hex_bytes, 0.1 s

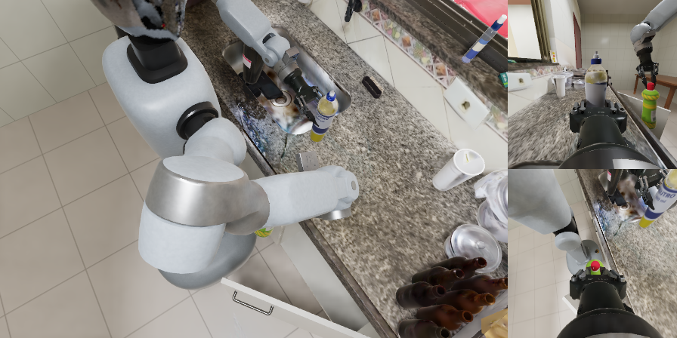R 68 842 341, -28 90 33, 94 19 27, 27. L 227 842 603, 52 19 -83, -85 0 -53, 52. Camera 999, 0 89 45, 100 0 0

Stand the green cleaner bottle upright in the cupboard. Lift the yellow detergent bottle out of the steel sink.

75280D93E7F27F77E5FFF8027FC8057FC7FE808E16
